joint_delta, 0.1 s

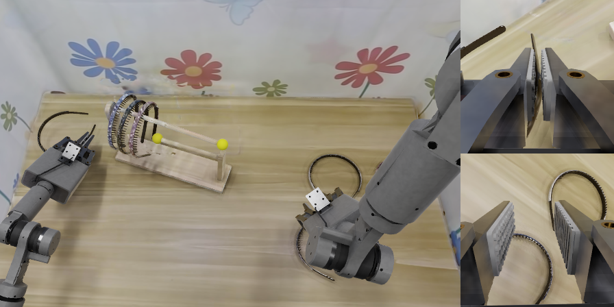R joints 39 105 -36 -119 61 52 128, 336 -155 137, 56 5 -83, 54 -77 32, 30. L joints 87 113 -89 -109 16 47 15, 498 382 54, 87 -5 -49, -27 -88 -39, 4. Camera 29 -3 878, 48 4 -87, 7 -100 0

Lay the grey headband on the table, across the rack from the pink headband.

R500500500500500500500502 L508501501503504489490496
